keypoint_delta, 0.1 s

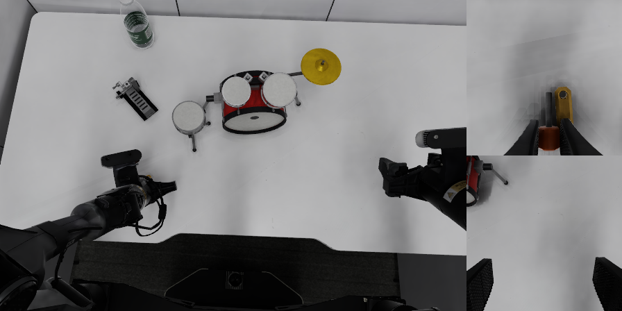R 291 590 149, -7 82 57, 99 2 10, 76. L -207 843 152, -6 95 30, 97 -1 23, 15. Camera 864, 0 96 27, 100 0 0

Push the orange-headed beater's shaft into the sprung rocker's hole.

R500500500505500501496499500 L500498500485500497514499504
